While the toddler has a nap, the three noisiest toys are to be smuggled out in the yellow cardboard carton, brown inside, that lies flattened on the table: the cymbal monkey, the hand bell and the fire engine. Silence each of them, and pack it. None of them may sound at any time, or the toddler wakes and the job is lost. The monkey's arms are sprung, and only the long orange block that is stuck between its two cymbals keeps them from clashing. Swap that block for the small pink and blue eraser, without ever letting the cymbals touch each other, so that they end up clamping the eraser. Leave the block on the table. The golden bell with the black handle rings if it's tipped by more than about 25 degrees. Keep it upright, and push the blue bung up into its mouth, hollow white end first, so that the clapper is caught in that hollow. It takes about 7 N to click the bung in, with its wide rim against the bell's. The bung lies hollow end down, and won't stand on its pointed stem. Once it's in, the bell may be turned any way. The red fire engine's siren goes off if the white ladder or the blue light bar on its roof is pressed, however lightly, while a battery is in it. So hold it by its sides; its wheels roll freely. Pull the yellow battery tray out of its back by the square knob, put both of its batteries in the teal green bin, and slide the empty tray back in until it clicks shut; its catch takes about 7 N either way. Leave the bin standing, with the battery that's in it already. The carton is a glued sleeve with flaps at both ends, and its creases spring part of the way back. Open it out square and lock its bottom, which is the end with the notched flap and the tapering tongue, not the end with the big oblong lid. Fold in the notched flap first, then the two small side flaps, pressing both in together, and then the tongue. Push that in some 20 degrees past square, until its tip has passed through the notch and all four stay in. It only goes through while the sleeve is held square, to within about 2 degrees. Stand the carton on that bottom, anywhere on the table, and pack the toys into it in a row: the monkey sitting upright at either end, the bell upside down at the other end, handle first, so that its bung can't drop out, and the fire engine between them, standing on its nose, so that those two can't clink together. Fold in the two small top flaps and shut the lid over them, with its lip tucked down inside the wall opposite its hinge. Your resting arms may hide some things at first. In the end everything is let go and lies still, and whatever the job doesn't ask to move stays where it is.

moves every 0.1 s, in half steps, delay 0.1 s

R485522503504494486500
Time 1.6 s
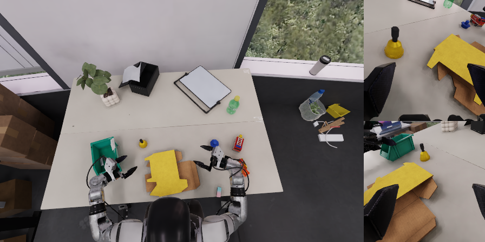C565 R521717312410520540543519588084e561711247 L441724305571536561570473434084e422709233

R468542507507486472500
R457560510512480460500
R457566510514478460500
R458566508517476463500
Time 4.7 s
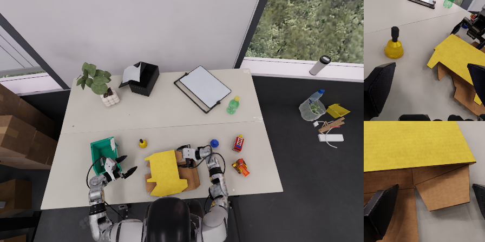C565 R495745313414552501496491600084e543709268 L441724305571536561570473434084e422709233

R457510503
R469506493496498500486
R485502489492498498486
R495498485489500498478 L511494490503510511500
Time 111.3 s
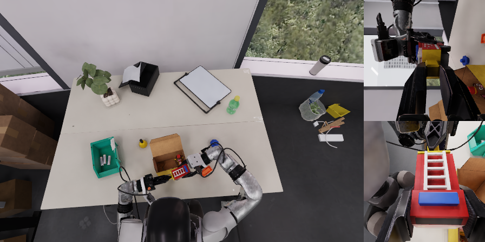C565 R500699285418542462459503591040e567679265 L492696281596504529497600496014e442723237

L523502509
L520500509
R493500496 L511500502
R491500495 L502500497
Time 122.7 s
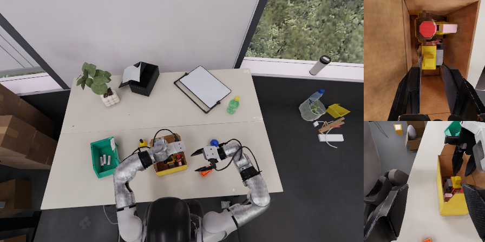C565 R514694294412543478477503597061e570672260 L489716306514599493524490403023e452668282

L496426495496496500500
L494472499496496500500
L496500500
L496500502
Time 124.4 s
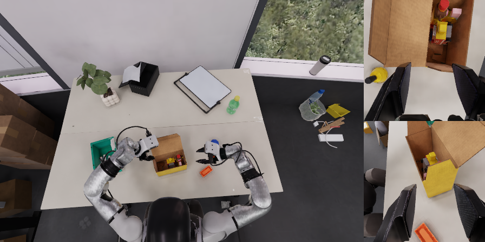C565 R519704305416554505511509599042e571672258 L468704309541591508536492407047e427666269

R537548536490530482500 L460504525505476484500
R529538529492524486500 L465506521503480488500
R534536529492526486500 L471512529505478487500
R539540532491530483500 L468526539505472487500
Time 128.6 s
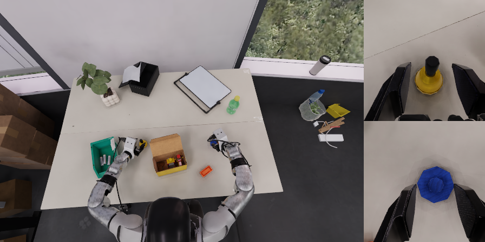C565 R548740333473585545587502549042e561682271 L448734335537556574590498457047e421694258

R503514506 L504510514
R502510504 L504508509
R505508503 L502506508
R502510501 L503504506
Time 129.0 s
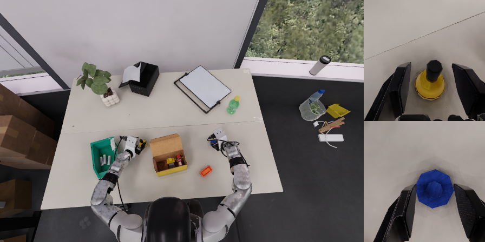C565 R548742335473585545588502548042e559683272 L449736337536556574590498457047e423695260

R502510501501500498460 L503502506500502500460
R503506499501500498460 L502500504500502500460
R503504499501498498473 L502500501500502500466
R503502499498498499483 L502500501501500503485
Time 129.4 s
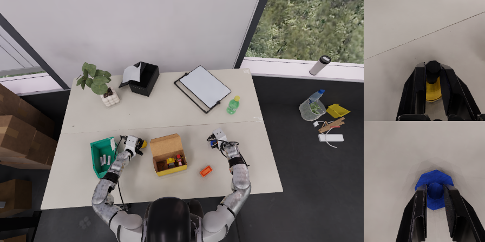C565 R548743335473585545588502548017e559684272 L449736337537556574590498457015e424695261

R503502499498500499483 L502498501501500503486
R502502497498500499483 L504500500499502502486
hold
hold
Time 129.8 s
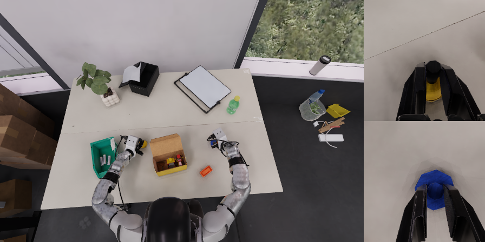C565 R548743335473585545587502549017e559684272 L449736337536557574590499457015e424695261

hold
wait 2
R500472500503500499490 L500496500
R500442500505498499490 L500492500
R497446501 L500494500
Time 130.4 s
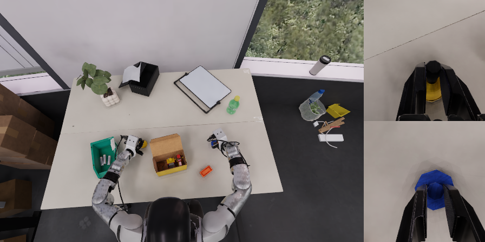C565 R550741334475586545587500548017e560683272 L449736337537557573590499456015e424695261

R478460506515490502490 L499488502
R475470506525486501490 L498482503
R469468510538482502490 L499476502
R463468511544480500490 L500470500
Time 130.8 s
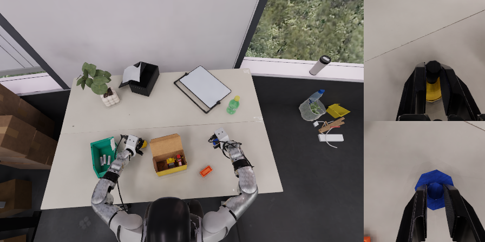C565 R550735334475582551585493552017e564680268 L449735337537558573590499456015e423694261

R458464512548478498490 L503464502502502497490
R461460514550480497490 L505460503504504498490
R465462512550480494490 L510456503504508498490
R468458511551482495490 L512452503501510498490
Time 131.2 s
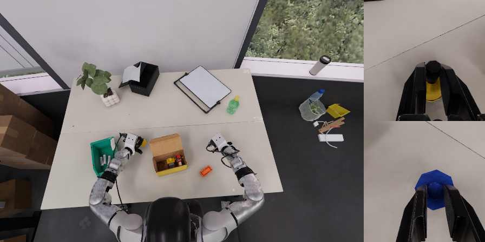C565 R546733334471569566579479557017e569681261 L450729338538557573589500454015e422692261

R470456508551482493490 L517448503502512497490
R471454506551484493490 L520446502502514497490
R468454502552484491490 L522444501502516497490
R472458500550484490490 L522438501501516498490
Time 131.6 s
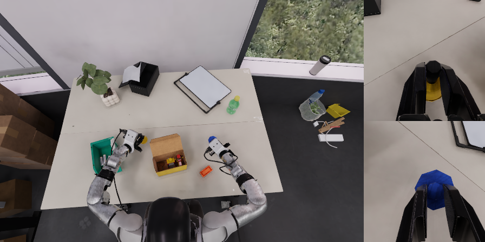C565 R543729334468552580573459555017e571682257 L453721339544556571585500447015e422688262

R473458496548484489490 L522436501503516499490
R476460493548486489490 L525434501503516499490
R474462489547486488490 L529434498503518499490
R472460488548486486490 L529432498503518499490
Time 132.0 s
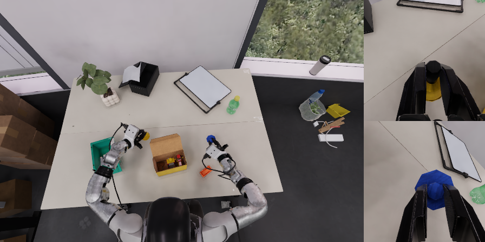C565 R540724333465531588565440547017e572685255 L458709339552554566579500438015e423683265

R473462487546488485490 L528432496501516498490
R474464485546488485490e501520491 L529432494500516500490
R473464482544488484490e501520491 L535436488499518502490
R475456483547490483490 L537438484499518502490
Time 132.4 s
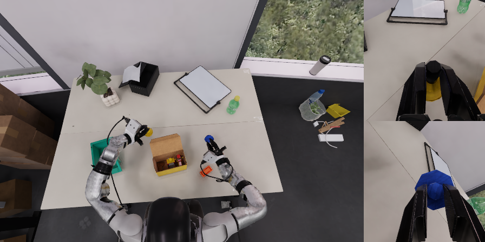C565 R536720330461512591555424534017e572687254 L464696339559552561571502430015e424677267

R477450484547492483490 L540438479499518502490
R473456479545492482490 L543442474497520501490
R475458479545494482490 L547444467498520499490
R476460477543496481490 L545448463497520501490
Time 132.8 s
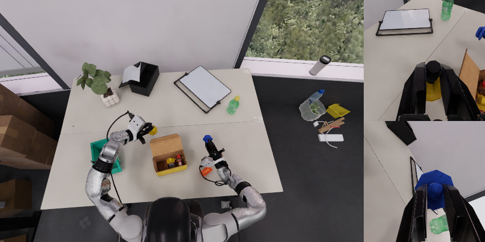C565 R533713328458493590544411514017e572689253 L472684335566553554562503421015e427671269

R481472484529496489490 L530468473497514501490
R482472483528498488490 L534468469498516499490
R482470480534498485490 L540468463497518498490
R477464475541500482490 L552456451497522498490
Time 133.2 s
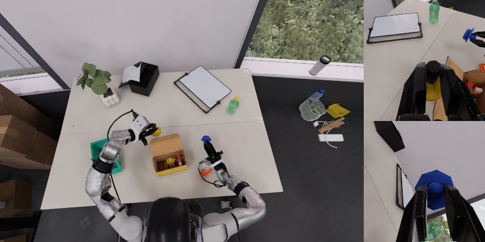C565 R530708325456480587535406497017e572689253 L477677330570554547554503416015e429667270

R478462473543502479490 L552454447497522498490
R477462472542504480490 L550460446496522500490
R478460471542504480490 L550464446496522500490e519486511
R478460471543504481490 L547466447496520500490e521488512
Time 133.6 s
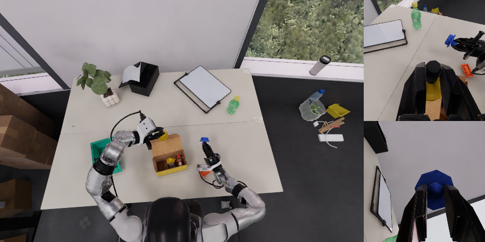C565 R528702321454466582522406474017e572690252 L486669321575554537543503410015e431663271

R479460469543506481490 L544466449496518500490
R479462469543508481490 L539466453497516501490
R479462469543508481490 L538472455496518500490
R479462469542508483490 L537476457496516500490
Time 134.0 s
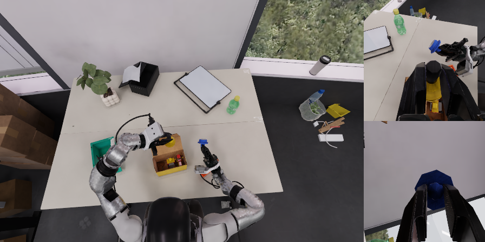C565 R525696317452453574509413451017e571692252 L494663312579555528532502405015e435660273

R478464466544508484490 L536476458496516500490
R481464466543510486490e491526495 L532478461496514500490
R481466466545510487490 L527478465496512500490
R482460467546510490490 L525482468494510499490
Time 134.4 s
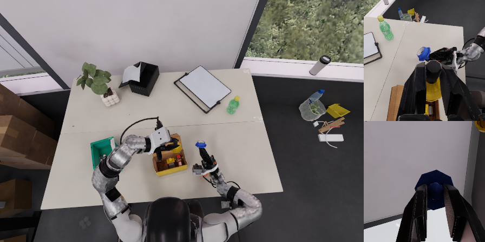C565 R522691312451441564497427431017e570695252 L500658305580556519522502402015e438656273

R484458468548510489490 L523484472494508499490
R485462466547510491490 L520488477496508500490
R485466466549510492490 L517488480497506498490
R487468467548510493490 L514490485497506498490
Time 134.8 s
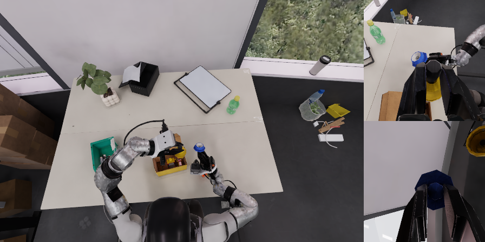C565 R519685308450429550488448415017e568699253 L504656300581557514517500401015e441654273

R486472469546508492490 L513492486496504500490e504486493
R491480476533504496490 L509494493e501486491
R492482479530504497490 L506500497
R493482480529504498490 L503504502497500498490
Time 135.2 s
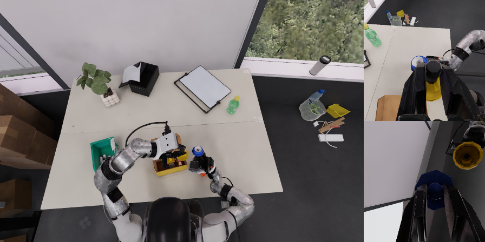C565 R517682304449422536482469407017e565701255 L506654297582557511514500401015e442652273

R492480479531504499490 L503500499
R496484484521502500490
R495486485521502500490
R494486483523502500490
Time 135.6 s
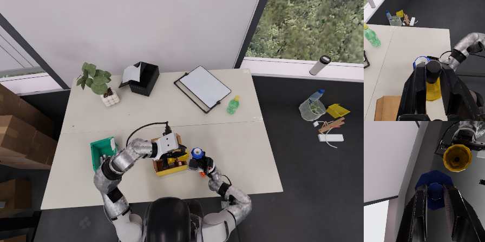C565 R516679301449418526479483404017e563703257 L507654297582556511514500401015e441652273

R494484483529504498490
R496486484524502498490 Le497492494
R497490489516500500490 Le497492494
R498492492508500502490
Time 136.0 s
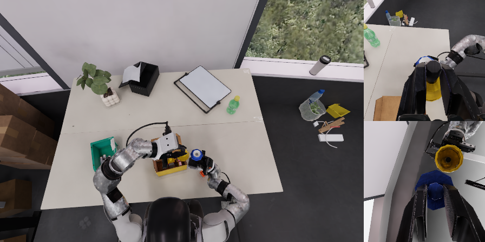C565 R516678299448416517476495403017e562704258 L506654297582556511514499401015e441652272

R499494495
R499494495
R499494495
R499494495
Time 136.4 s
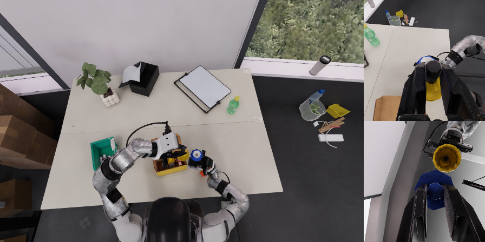C565 R516677299448416515476497403017e561704258 L506654297582556511514498401015e441651272

R498496496
hold
hold
hold
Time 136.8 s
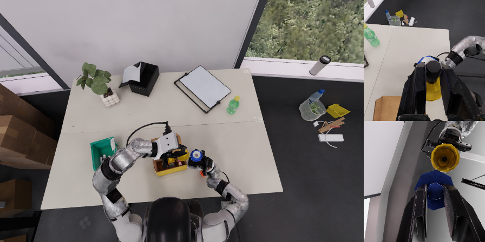C565 R515677298449415514477498403017e561704258 L507654297582556511514498401015e441651272

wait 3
L506500501
L511500502
L523500504
L530502504
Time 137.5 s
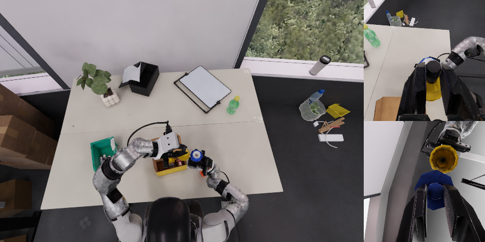C565 R515677298449415514477498403017e561704258 L508654297582556511514499401015e442651272

L539502504
L536500505
L530498504
R500494500 L523498504
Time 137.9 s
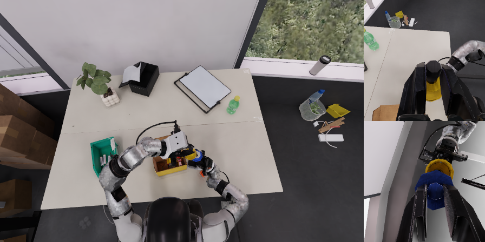C565 R515677298449415514477498403017e561704258 L514654298582556511514499401015e447650274

R500490500 L521500503
R501488498 L520500505
R501488498e504500493 L517500503
R500486500e504500493 L514500504
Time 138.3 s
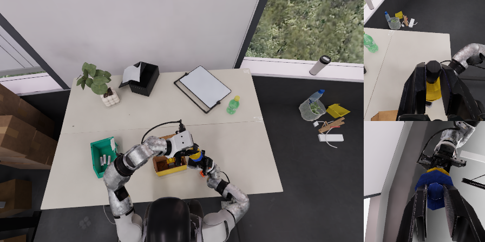C565 R515676298449415514477498403017e562703258 L518654298582556510514498401015e450650274

R500482500 L512502503
R498482499 L511500502
R500488500 L507500500
R500492500
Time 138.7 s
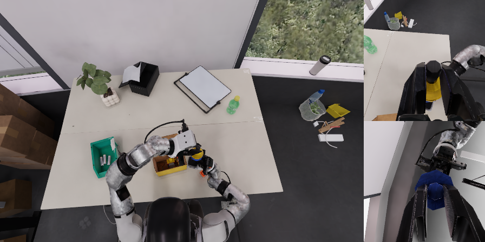C565 R515673298449415514477498403017e562703258 L520654299582556510514498401015e451649275

R500496500
hold
hold
R500492500
R499488502
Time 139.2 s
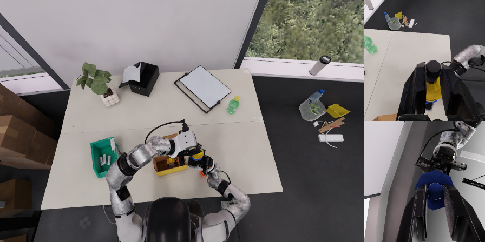C565 R515673298449415514477498403017e562703258 L520654299582556510514498401015e452649275

R500486500
R500488500
R500488500
R500488500
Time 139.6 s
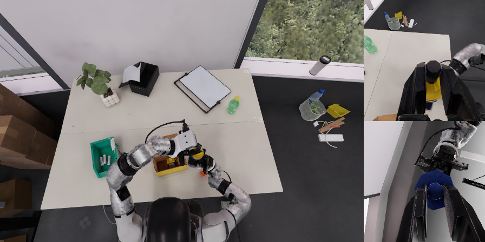C565 R515671299449415514477498403017e563702258 L520654299582556510514498401015e452649275

R500482500
R500474500
R500468500
R498464499 L498506499
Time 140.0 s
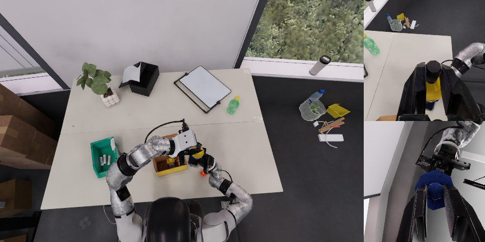C565 R516668299448416515476497403017e564700258 L520653299583555512515500401015e452649275

R499472497 L498512499497502505490
R499480497 L501514498497502505490
R499492497 L500514500
R501500498 L500514500
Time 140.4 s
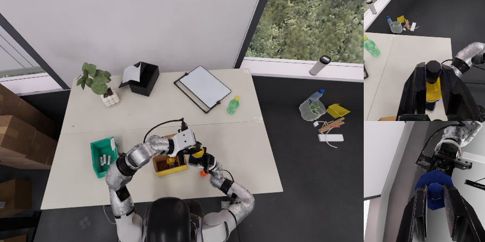C565 R515665299448416516477497403017e565698258 L520652299583554512514500401015e452649274

R499502497 L500514500
R501506498 L500512500
R501508498 L500508500
R503508499 L500506500
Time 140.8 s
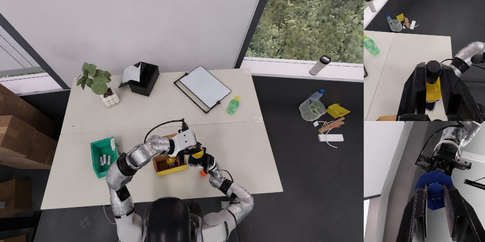C565 R515667299448416515477497403017e565699258 L520653299582555511514499401015e452649274

R502504501
hold
L499496502
L499496502
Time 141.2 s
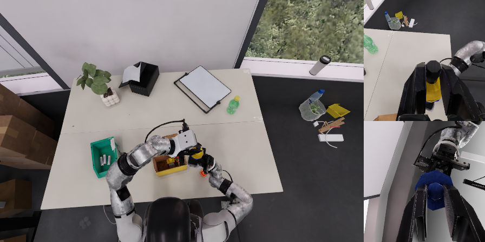C565 R515668299448416514477498403017e564700258 L520654299582556511514499401015e452649275

L500496500
L500496500
L499496502
L500496500
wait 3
R500504500
R500508500
R500506500
R502506501
R502506501
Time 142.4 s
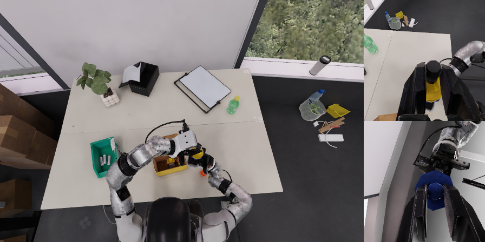C565 R515668298449415513477499403017e564700259 L520654299582557511514499401015e452649275

R502504501
R502504501
R502504501
R500504500
R499504502
R500504500
R500504500
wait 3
L499498502500500500531
L499498502500500500531
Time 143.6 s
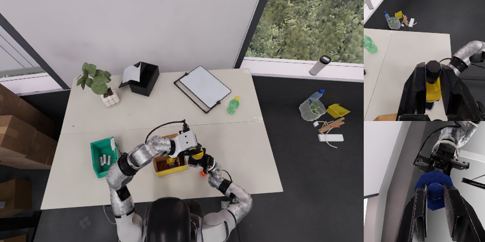C565 R515668298449415513477499403017e564700258 L520654299582557510513499401017e452649275

L501500503500500500524
L500506504500498500506
L501504503
L500504500
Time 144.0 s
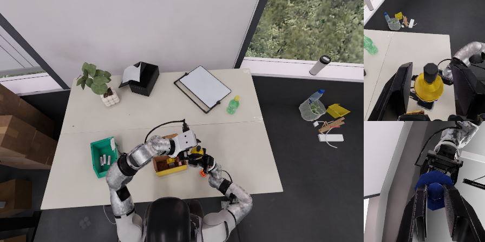C565 R515669299449415514476498403017e564701258 L520654299582556511514499401044e452649274

hold
L477492496
L458484492
L451482492
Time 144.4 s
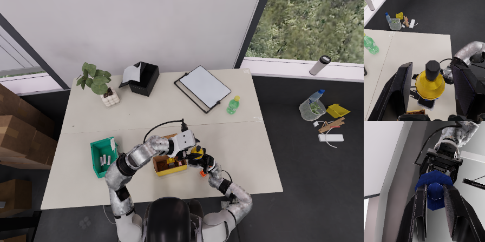C565 R515669299449415514477498403017e564701258 L518653299582556511514499401044e451649274

L472490493
L475492495
L477492496
L473490498
